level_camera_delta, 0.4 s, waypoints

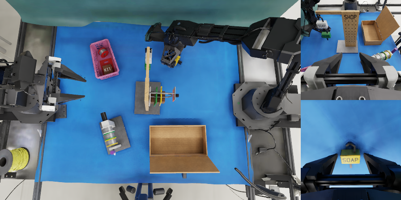R 114 754 334, 13 99 -8, 51 0 86, 65. L -208 521 137, 90 44 -3, -3 0 -100, 42. Camera 771, 1 98 19, 100 -1 0

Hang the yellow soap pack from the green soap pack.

R501501500500500500476 L500500500500500500499
